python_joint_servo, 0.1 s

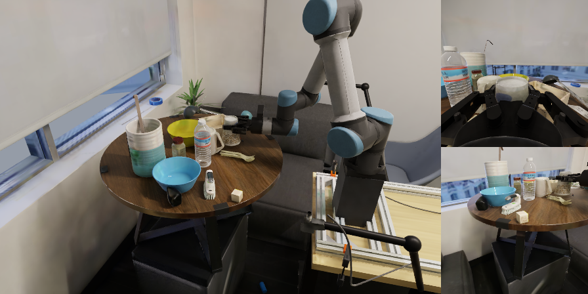R joints -220 -65 136 -70 47 -180, 568 -75 98, 100 7 -1, 7 -100 0, 61. Camera 313 1155 733, 19 -84 -51, -97 -22 0
arm.servo_j([-3.832, -1.139, 2.371, -1.223, 0.813, -3.146])
arm.gripper.move(0.061)

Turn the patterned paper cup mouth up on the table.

arm.servo_j([-3.856, -1.209, 2.398, -1.183, 0.789, -3.146])
